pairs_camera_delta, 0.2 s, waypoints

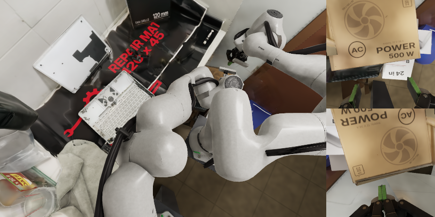R 406 -277 997, -17 35 92, -95 -31 -6, 1. L 312 -86 948, 15 1 99, 97 18 -14, 88. Camera 811, 0 -26 -96

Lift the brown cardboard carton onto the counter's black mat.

R: position x=+0 y=-3 z=+6 rotation rx=+0.1 ry=+0.3 rz=-0.4 grip=+1 | L: position x=+2 y=+4 z=+10 rotation rx=-0.6 ry=+0.8 rz=+0.1
